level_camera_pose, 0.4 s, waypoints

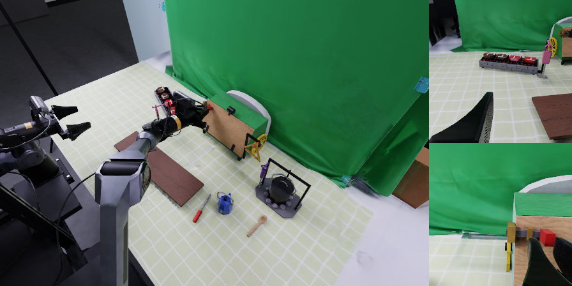R -38 557 655, 67 20 72, 73 0 -68, 19. L -461 531 583, 71 19 67, 68 3 -73, 100. Camera 698, 0 75 66, 100 0 0
R491639414567520572573500432019 L385633396571519567568503427100

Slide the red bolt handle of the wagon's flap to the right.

R497639411569520570571500430020
